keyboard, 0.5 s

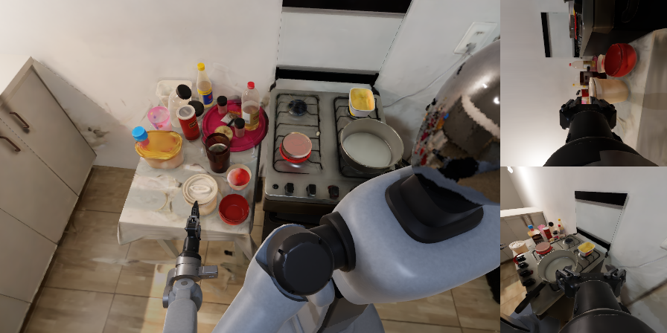R 618 730 653, -54 59 60, 74 -1 67, 102. L -178 942 424, 1 10 99, -2 99 -10, 26. Camera 1113, 0 85 52, 100 0 0

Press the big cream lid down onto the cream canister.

L> w23 k17 z2
